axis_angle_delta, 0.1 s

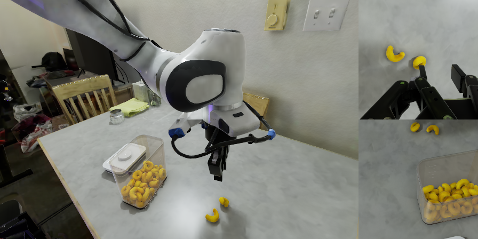R 617 -259 104, 3 -1 -100, 95 31 3, 41. Camera 295 -442 464, 62 63 -47, 68 -73 -7

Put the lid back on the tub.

position: -3.5 7.3 6.6; rotation: 0.20 0.86 -0.46 2.1; gripper: 4.1
